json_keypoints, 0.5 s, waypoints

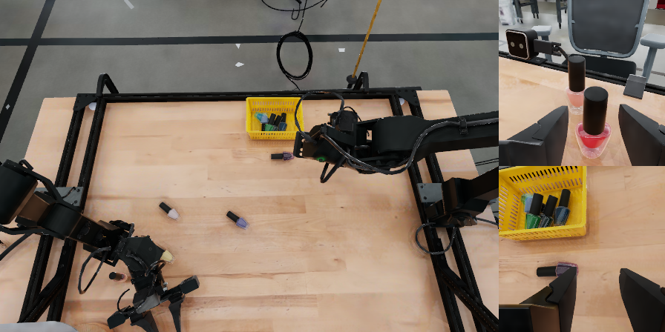R 146 -164 117, 59 19 -78, 0 -97 -24, 28. L -245 171 45, -89 -38 -26, -39 92 0, 33. Camera -197 13 742, 42 -1 -91, -2 -100 0
{"right": {"points": [74.8, -186.6, 211.0, 145.9, -140.6, 122.6, 145.7, -187.4, 111.2]}, "left": {"points": [-138.5, 216.8, 75.5, -255.4, 195.4, 44.5, -234.6, 146.9, 44.5]}}

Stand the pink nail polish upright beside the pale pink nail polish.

{"right": {"points": [75.1, -186.6, 210.9, 146.0, -140.4, 122.5, 146.0, -187.5, 111.1]}, "left": {"points": [-107.3, 230.1, 140.1, -224.3, 209.8, 108.0, -203.3, 160.2, 107.9]}}
